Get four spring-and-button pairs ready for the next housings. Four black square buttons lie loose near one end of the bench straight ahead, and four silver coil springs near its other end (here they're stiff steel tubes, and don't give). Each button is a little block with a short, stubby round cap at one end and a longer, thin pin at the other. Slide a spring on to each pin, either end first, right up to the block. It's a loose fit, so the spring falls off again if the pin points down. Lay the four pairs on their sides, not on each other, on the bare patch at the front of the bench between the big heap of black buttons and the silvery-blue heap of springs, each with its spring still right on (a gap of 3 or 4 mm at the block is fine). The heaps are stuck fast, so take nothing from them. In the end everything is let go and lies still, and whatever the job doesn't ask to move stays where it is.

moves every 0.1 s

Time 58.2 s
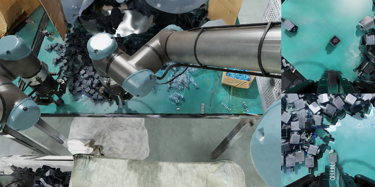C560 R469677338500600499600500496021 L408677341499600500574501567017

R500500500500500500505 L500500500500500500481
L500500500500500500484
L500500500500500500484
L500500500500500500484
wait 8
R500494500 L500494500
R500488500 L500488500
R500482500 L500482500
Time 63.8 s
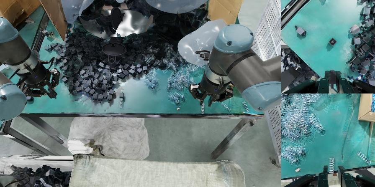C560 R546668331500600499598500482024 L408661341499600500574501567016

R501502498
R501502498
R501502498
R501502499
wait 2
L514500505500505500490
L551500515500518500490
L605502524500535500490
L599502522500532499490
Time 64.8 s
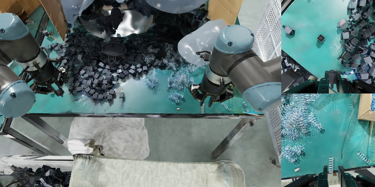C560 R546668331500600499598500482024 L418661344499600500582501557016

L642508518500544499490
L612508511500534500490
L642516500500543500490
L609514496500533500490
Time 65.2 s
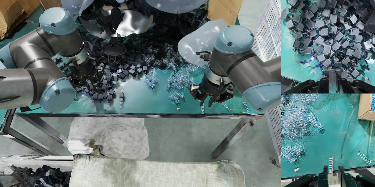C560 R546668331500600499598500482024 L448663347499600500596501528016

L623520487500537500490
L608520483500532500490
L581516485500524500490
L554511489500515500490
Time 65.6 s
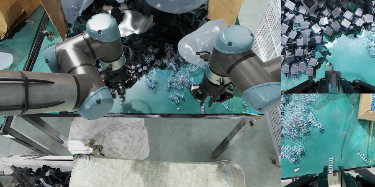C560 R546668331500600499598500482024 L473667344499600500600501502016

L530506493500508500490
L515503496500504500490
L507502498
L504501499
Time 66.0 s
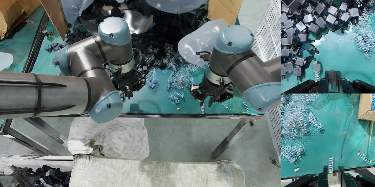C560 R546668331500600499598500482024 L478668343499600500600501497016

L502501500
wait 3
R499503500 L501502500
R499507499 L501504500
R498510499 L500506500
R498512499 L500507500
R499513498 L499508500
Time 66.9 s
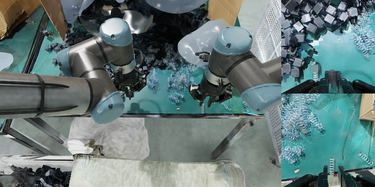C560 R546670331500600499598500482024 L479670343500600500600500496016

R499511498 L499507499
R500511498 L499507499
R500510498 L499507499
R500510498 L499508499
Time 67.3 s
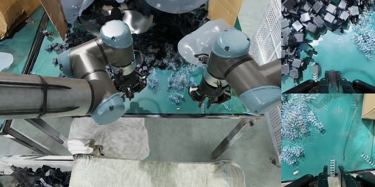C560 R545672331500600499598500482024 L479671343500600500600500496016

R500510498 L499508499
R500509497 L499508500
R500509497 L499507500
R501508497 L499507500
